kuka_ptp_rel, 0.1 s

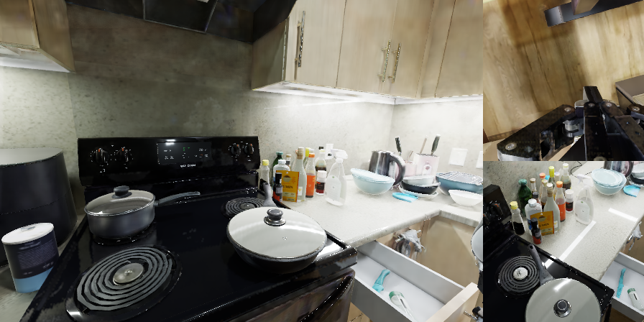R joints -38 27 -8 -155 -11 177 -17, 237 -256 -135, -12 0 -99, 26 96 -3, 0. Camera 165 467 365, 89 -42 -20, -42 -91 2

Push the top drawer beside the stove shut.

PTP_REL {A1 -3.14, A2 0.70, A3 3.06, A4 0.78, A5 -0.10, A6 0.89, A7 -0.28}
GRIP(0.3)
